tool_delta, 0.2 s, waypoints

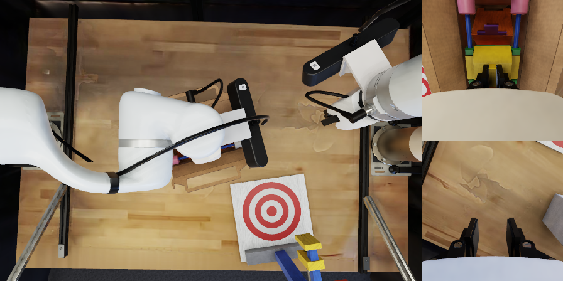R 278 599 80, 0 100 0, -87 0 -49, 34. L -18 672 24, 0 100 0, -26 0 97, 10. Camera 860, 0 100 3, 100 0 0

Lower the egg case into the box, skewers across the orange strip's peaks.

R500500500500500500499 L503500522500501500490
